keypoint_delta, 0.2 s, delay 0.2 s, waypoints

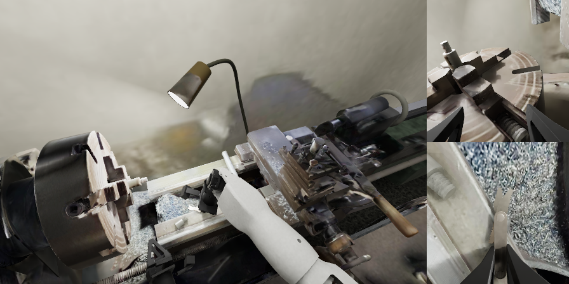R -35 772 373, -28 96 1, 14 3 99, 11. L -187 690 211, -48 -8 88, -27 96 -6, 61. Base. Camera 787, 0 73 69, 100 0 0

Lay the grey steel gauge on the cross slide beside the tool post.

R497500498504500511500500489 L500499501499505500501496500 B500500500
